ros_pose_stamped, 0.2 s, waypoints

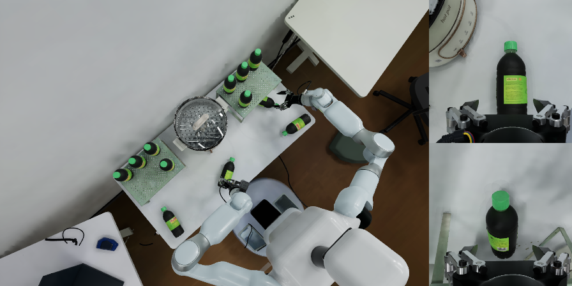R 552 -480 106, 60 37 -71, -39 91 14, 89. L 395 44 117, 38 -11 -92, -84 -45 -29, 90. Camera 461 86 1594, 9 -8 -99, -67 -74 0
right_pose: {position: {x: 0.5522, y: -0.4797, z: 0.1058}, orientation: {x: -0.158, y: 0.911, z: 0.141, w: 0.354}}
right_gripper: {position: 0.0890}
left_pose: {position: {x: 0.3954, y: 0.0445, z: 0.1167}, orientation: {x: -0.829, y: 0.522, z: -0.193, w: 0.054}}
left_gripper: {position: 0.0898}

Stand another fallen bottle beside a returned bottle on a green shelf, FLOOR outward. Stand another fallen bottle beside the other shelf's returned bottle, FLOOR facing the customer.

right_pose: {position: {x: 0.5522, y: -0.4862, z: 0.1041}, orientation: {x: -0.173, y: 0.913, z: 0.155, w: 0.336}}
right_gripper: {position: 0.0897}
left_pose: {position: {x: 0.3849, y: 0.0337, z: 0.1129}, orientation: {x: -0.829, y: 0.523, z: -0.179, w: 0.081}}
